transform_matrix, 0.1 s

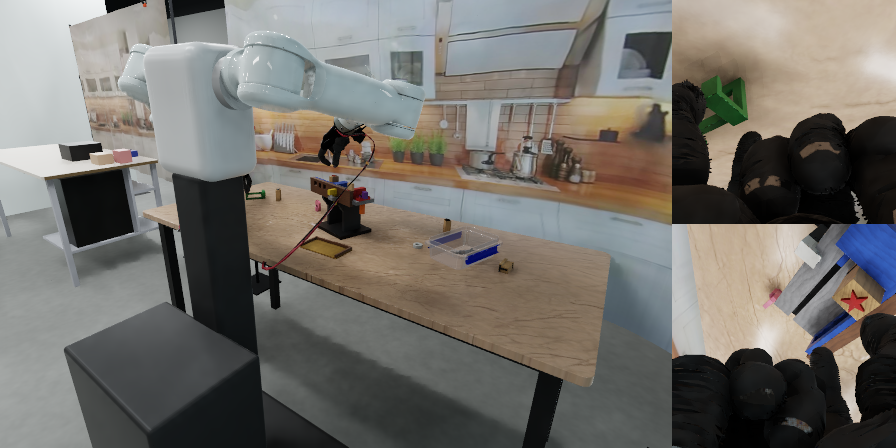R 490 21 240, -1 -3 -100, -34 -94 3, 29, tips -9 -129 194, -12 -170 193, 6 -121 123, 17 -127 123, 27 -118 106. L 552 566 43, 20 -14 -97, 63 78 2, 42, tips -13 111 198, -17 166 202, 3 115 136, 20 117 137, 34 114 113. Camera -528 -766 485, 75 57 -34, 60 -80 0
right matrix: 0.942 -0.336 -0.005 0.490 -0.336 -0.941 -0.032 0.021 0.006 0.031 -0.999 0.240; gripper: 0.029; thumb: -0.009 -0.129 0.194; index: -0.012 -0.170 0.193; middle: 0.006 -0.121 0.123; ring: 0.017 -0.127 0.123; little: 0.027 -0.118 0.106
left matrix: -0.751 0.628 0.203 0.552 0.612 0.778 -0.143 0.566 -0.248 0.017 -0.969 0.043; gripper: 0.042; thumb: -0.013 0.111 0.198; index: -0.017 0.166 0.202; middle: 0.003 0.115 0.136; ring: 0.020 0.117 0.137; little: 0.034 0.114 0.113

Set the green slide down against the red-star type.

right matrix: 0.942 -0.336 -0.006 0.490 -0.336 -0.941 -0.032 0.021 0.005 0.032 -0.999 0.240; gripper: 0.032; index: -0.012 -0.170 0.192
left matrix: -0.751 0.629 0.204 0.553 0.612 0.778 -0.142 0.565 -0.248 0.018 -0.969 0.037; gripper: 0.041; little: 0.033 0.114 0.113
